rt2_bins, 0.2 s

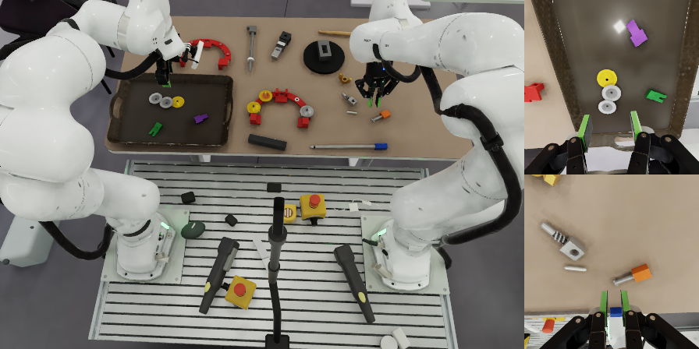R 402 -316 67, -31 -10 -95, 12 -99 7, 20. L 415 337 151, 0 8 -100, -100 0 0, 53. Camera -313 9 1073, 41 2 -91, 4 -100 -1

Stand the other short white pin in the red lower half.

0 128 139 129 125 135 172 195 128 128 128 128 128 128 101
